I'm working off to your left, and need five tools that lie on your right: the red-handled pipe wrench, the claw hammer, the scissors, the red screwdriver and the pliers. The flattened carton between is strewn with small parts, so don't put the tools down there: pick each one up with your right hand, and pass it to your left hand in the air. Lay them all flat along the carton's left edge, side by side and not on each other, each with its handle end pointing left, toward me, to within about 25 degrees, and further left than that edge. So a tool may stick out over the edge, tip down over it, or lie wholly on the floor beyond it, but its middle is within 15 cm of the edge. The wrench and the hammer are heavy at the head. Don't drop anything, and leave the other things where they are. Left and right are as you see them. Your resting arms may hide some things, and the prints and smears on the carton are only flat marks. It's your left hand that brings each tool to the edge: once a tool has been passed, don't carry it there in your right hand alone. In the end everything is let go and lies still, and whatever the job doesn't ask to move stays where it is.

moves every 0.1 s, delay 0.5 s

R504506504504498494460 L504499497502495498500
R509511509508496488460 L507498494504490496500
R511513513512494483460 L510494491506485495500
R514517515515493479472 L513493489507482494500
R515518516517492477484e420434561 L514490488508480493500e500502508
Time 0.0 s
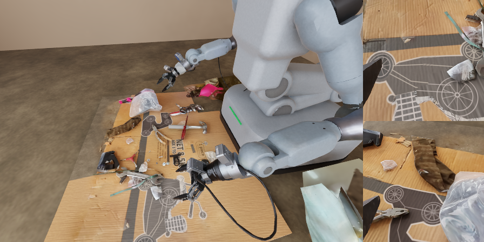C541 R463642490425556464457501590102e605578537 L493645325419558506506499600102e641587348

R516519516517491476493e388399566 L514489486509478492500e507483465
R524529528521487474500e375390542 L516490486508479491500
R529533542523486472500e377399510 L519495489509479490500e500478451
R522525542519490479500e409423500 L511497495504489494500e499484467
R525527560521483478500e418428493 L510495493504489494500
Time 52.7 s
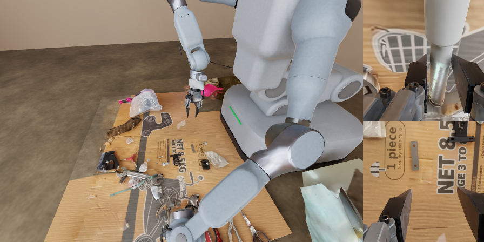C541 R515653429489594468403483482045e491511500 L491695305482592533403489478022e573584323

L504504503
L503503503
L501501502
hold
hold
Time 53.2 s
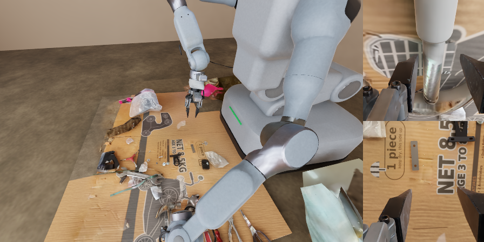C541 R515653429489594468403483482045e491511500 L490696305481592533403488478039e570583324

hold
L504484495
L508468489
L514455484494500499500
L520451487489501498500
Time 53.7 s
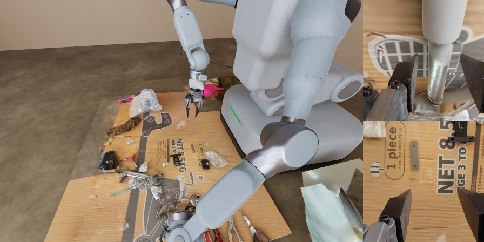C541 R515653429489594468403483482045e491511500 L491697305482592534403489478039e572584323

L525449496486502497500
L530447497485502496500
L531446498484503496500e548471474
L532447497483502496500e541461470
L534449499483503495500
L535450501484503494500
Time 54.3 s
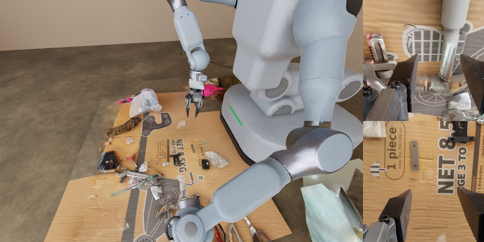C541 R515653429489594468403483482045e491511500 L500680300486596524403492477039e588581317

L532450500485502495500e520450474
L530451498485502496500e514442472
L524463498488502496500
L518475502492502497500
L508487501496501499500e499475491
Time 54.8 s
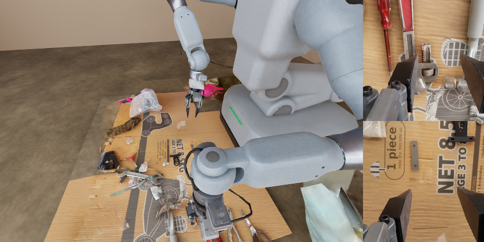C541 R515653429489594468403483482045e491511500 L517654297496600495402495480039e608567305

L502495500e497483493
hold
hold
hold
hold
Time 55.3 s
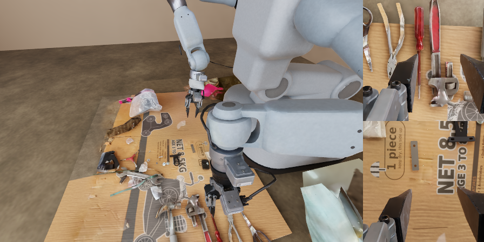C541 R515653429489594468403483482045e491511500 L530636296502597475402497481039e614548296

hold
hold
hold
hold
hold
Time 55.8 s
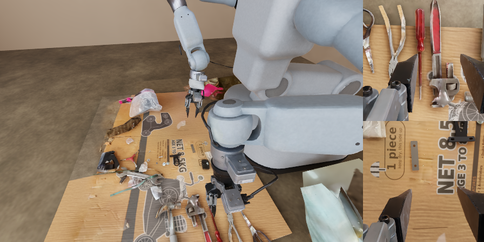C541 R515653429489594468403483482045e491511500 L530635295502597474402497482039e614544295

hold
hold
hold
hold
hold
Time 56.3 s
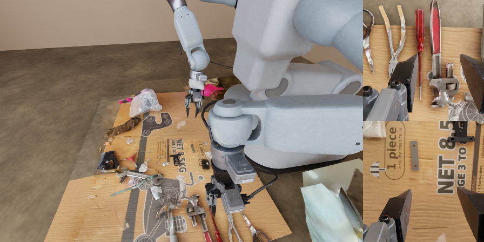C541 R515653429489594468403483482045e491511500 L530635295502597474402497482039e614544295

hold
hold
hold
hold
hold
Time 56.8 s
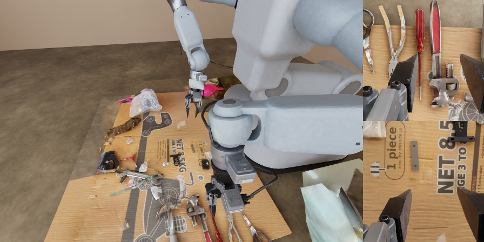C541 R515653429489594468403483482045e491511500 L530635295502597474402497482039e614544295

done
